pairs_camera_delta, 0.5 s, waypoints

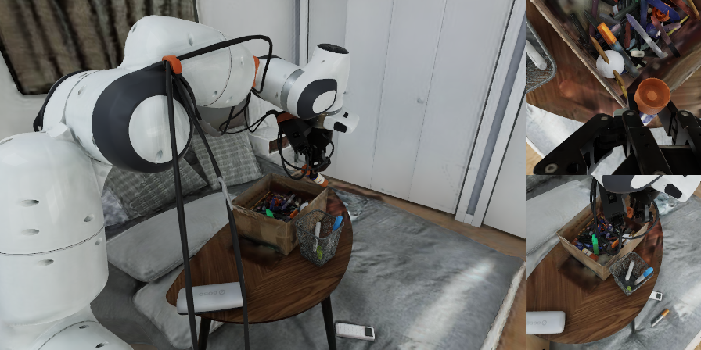R 138 -11 879, -3 74 67, -29 -65 71, 26. Camera 586, -5 -89 -46

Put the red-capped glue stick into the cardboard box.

position x=-58 y=+29 z=+37 rotation rx=+7.3 ry=-6.7 rz=-37.0 grip=-26
